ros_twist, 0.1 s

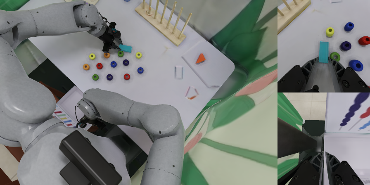R 23 165 -43, -34 -1 -94, -3 100 -1, 3. L 372 322 22, 26 -43 -87, -85 -53 0, 26. Camera 157 -17 958, 13 12 -98, 70 -71 0

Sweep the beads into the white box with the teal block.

right_twist: {linear: {x: 0.000, y: 0.000, z: 0.000}, angular: {x: 0.00, y: 0.00, z: 0.00}}
right_gripper: {position: 0.000}
left_twist: {linear: {x: -0.159, y: -0.115, z: 0.003}, angular: {x: 0.02, y: -0.01, z: -1.10}}
left_gripper: {position: 0.019}
